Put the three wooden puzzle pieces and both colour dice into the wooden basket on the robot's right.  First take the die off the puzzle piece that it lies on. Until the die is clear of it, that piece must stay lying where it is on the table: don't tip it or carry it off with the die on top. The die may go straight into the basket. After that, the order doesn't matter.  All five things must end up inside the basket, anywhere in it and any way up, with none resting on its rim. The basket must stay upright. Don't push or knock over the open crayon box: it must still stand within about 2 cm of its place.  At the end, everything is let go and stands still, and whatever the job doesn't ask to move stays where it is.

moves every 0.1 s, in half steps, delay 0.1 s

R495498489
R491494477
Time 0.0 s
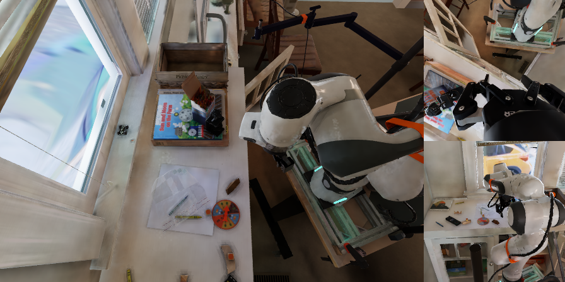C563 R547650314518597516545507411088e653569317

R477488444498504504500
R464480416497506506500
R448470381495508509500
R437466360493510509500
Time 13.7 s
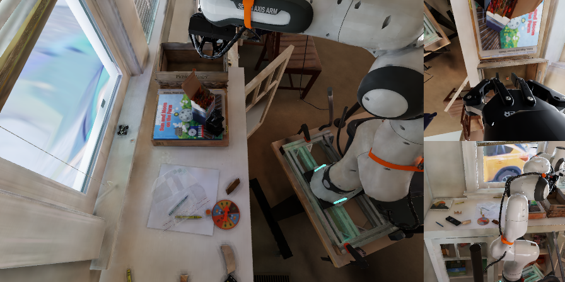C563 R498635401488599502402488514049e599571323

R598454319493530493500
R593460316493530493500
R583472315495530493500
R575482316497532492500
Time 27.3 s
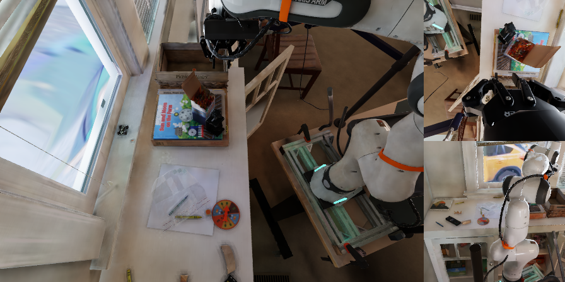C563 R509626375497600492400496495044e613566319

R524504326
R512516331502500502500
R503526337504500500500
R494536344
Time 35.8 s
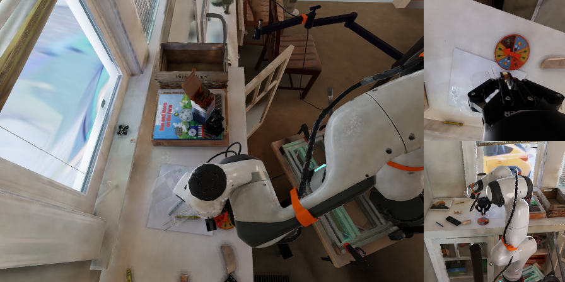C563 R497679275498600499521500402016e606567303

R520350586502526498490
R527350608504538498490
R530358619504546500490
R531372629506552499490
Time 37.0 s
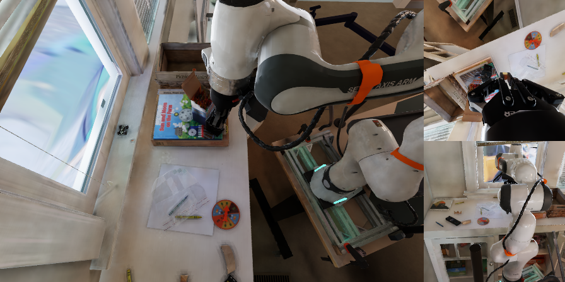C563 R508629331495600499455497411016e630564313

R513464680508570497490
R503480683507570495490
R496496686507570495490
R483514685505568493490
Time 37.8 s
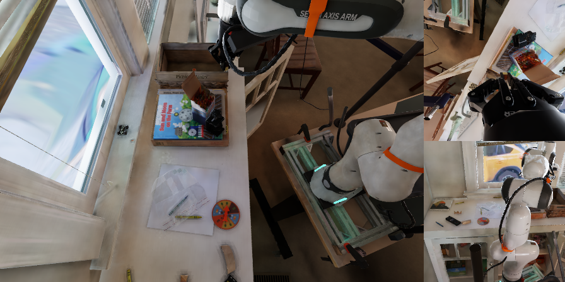C563 R511627384492600503411495455016e618565318

R418580663504560498490
R413596655504556498490
R411606649504554498490
R418622641504548498490
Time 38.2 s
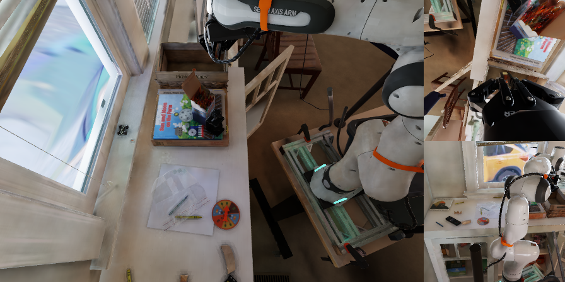C563 R501640408491599505402492483016e598572325

R425632634502544498490
R442638620502530496490
R454638606504520496490
R466628585504512496490
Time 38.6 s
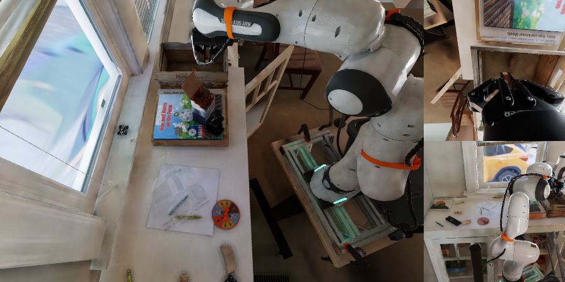C563 R494659425492599506400492499016e582582333

R471618566502506496490
R477598543
R479584531
R480562520
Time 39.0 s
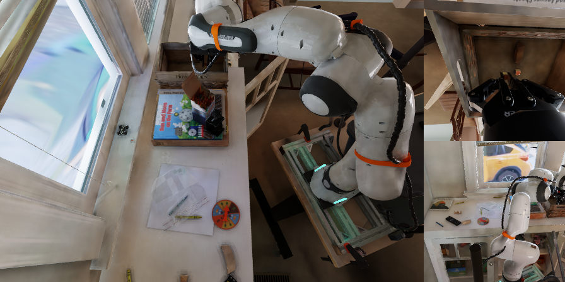C563 R493675433493600507400493502016e575589338

R481546512
R483530508
R485520506
R487516506
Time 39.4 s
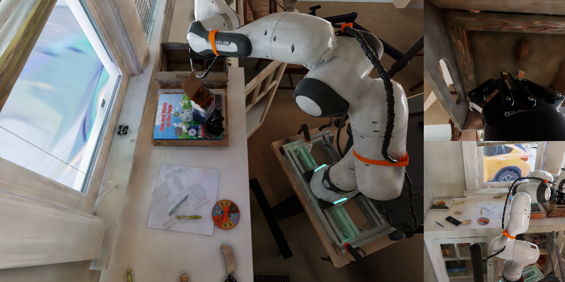C563 R492679434494600507400493502016e574592339

R489514505
R491514505
R495512505
R496508502
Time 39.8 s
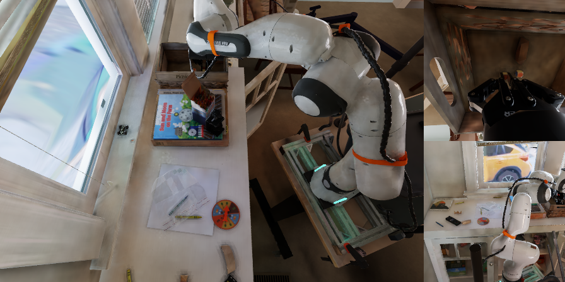C563 R491680435493600507400493502016e573593340

hold
hold
R504496496
R504496496
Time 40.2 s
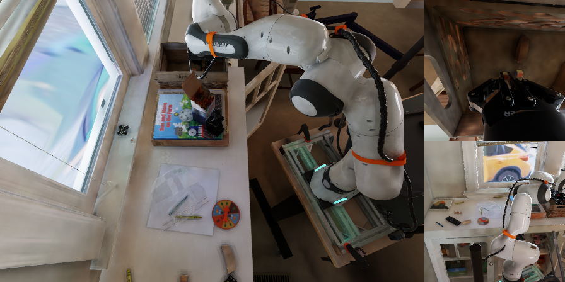C563 R490681435493600507400493502016e572594341

R505498495
R505498495
R505498495
R505498495
R504496498
R504496498
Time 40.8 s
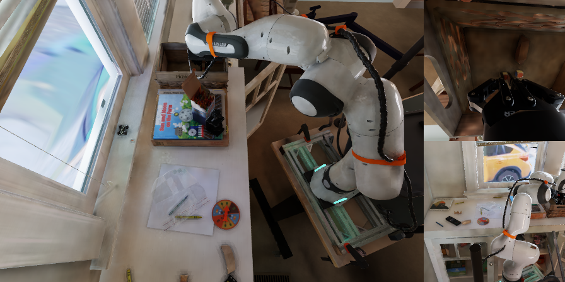C563 R490681435494600507400494502016e572594341

R504496498500502500514
R504496498500502500511
R504496498500502500511
R504498498
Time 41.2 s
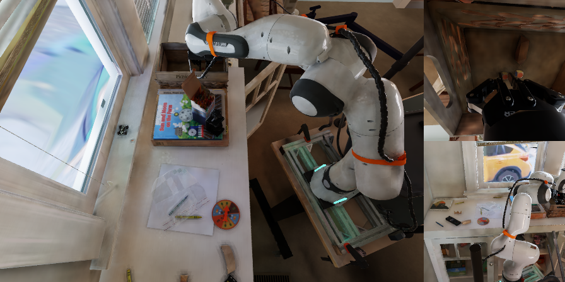C563 R490681435494600507400493502026e573594340

R504488498
R504476496
R502442482
R498410470
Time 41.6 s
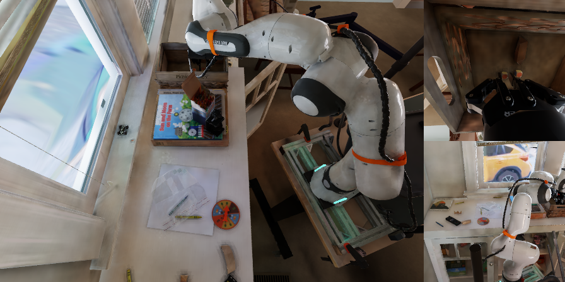C563 R490679434493600506400493502027e573593340

R502380445
R506362427
R521362407
R540372393504498498500
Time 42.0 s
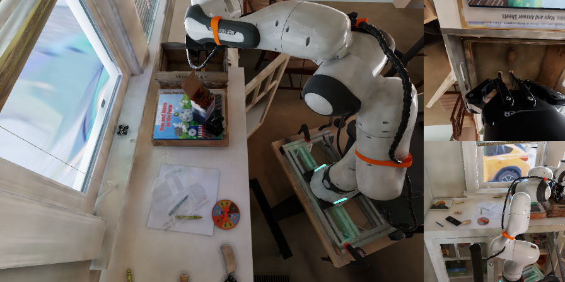C563 R490661427493600506400493502027e578586336

R563392382502498498521
R580406376500496496521
R593422368500496496518
R597432364500496498509
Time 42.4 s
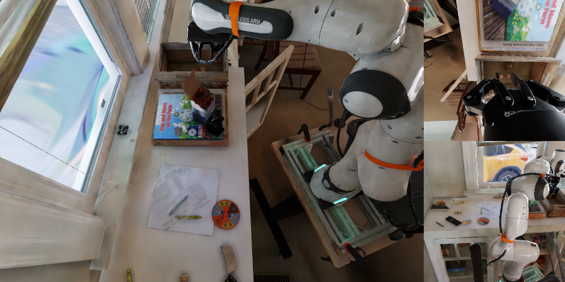C563 R498640409495600507400495500048e593574325

R594444354500494500500
R591452344498494500500
R579464336498494500500
R569470331500494500500
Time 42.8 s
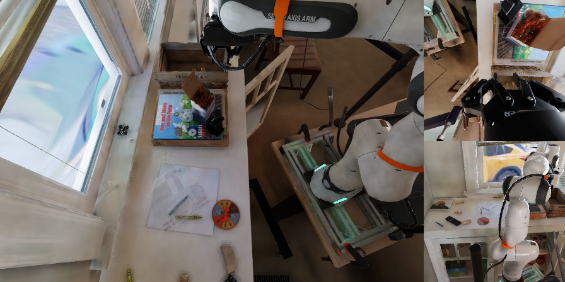C563 R510631388496600505400496497048e613566319

R555480330500492500500
R545488332502492500500
R535498333502494500500
R527504336502494500500
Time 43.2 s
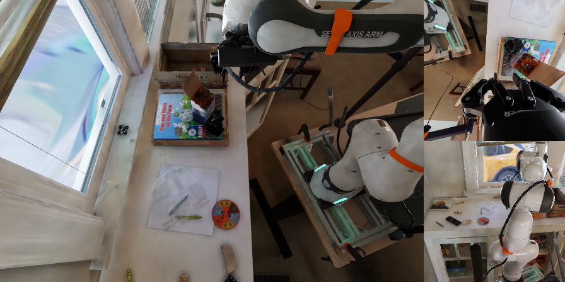C563 R516627364497600504400497493048e629565315

R519512339502494500500
R512516342502494500500
R505522340502494500500
R499524339500494500500
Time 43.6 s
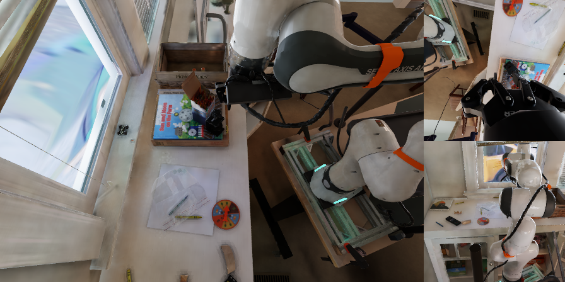C563 R519628335498600504401498488048e639565312

R495528335
R491530334496496500500
R485534335494496501500
R481538335494496501500
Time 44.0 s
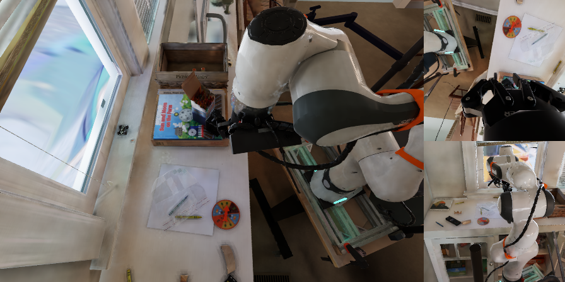C563 R521631310499600505401500485048e641565310

R473542336494496503500
R469546335494496503500
R465552335492496501500
R462558333492496501500
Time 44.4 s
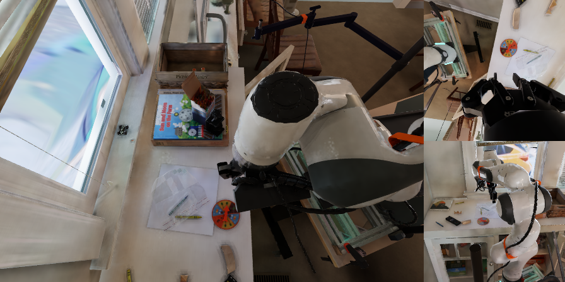C563 R520637285499600505402500481048e638565308

R461568337492496499500
R461574337494496499500
R460588346494498499500
R458600350492498499500
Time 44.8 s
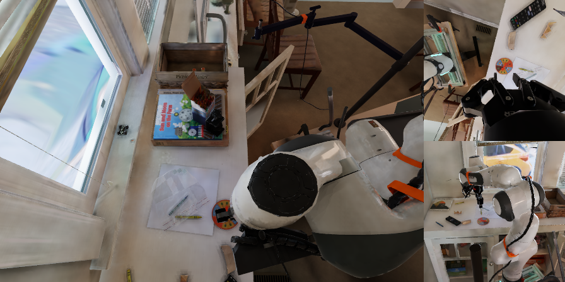C563 R519647263499600504403500477048e630564305

R460608368492500499500
R462612386492500499500
R467604411492500499500
R470594431494500499500
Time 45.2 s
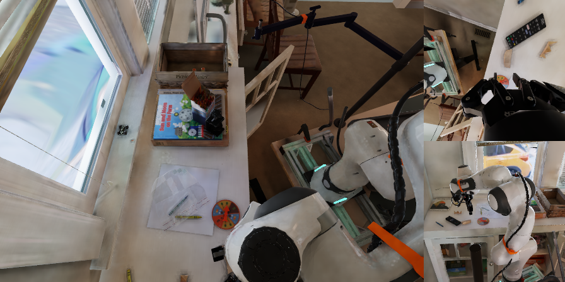C563 R517661248500600503403501475048e620565301

R475570455
R478552470
R480528480
R482514486
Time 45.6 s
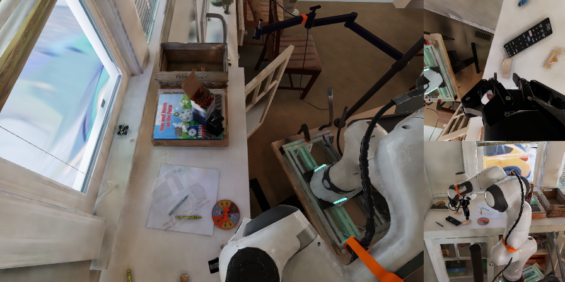C563 R515672242502600502403503475048e613566298

R484508488
R484506488
R484506488
R484506488
R487508489
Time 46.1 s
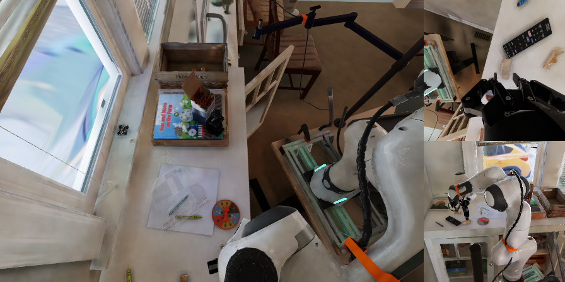C563 R515672241501600501403501475048e612566298

R489508493
R492506497
R494502501
R496498500
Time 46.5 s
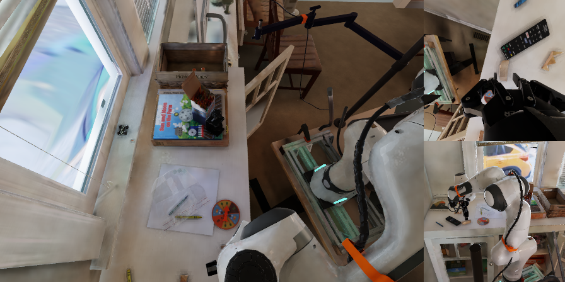C563 R514673240500600500403500476048e611566298

R496496500
R498494500
R498496502
hold
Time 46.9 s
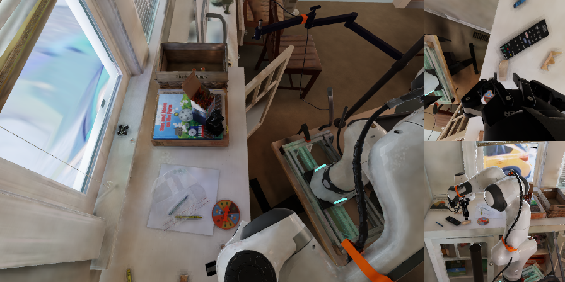C563 R513673240500600500403500476048e611566298

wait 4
R504508502
R504516502
R504536504
R504554504
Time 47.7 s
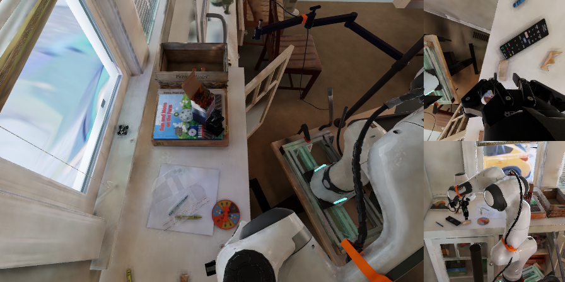C563 R513674240500600501403500476048e610567298

R502560504
R500560502
R500546502
R500532500
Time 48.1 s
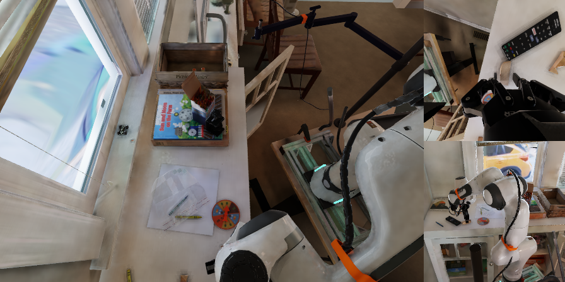C563 R513682240502600501403502475048e607567297

R502518500
R502510500
R502506502
R502506502
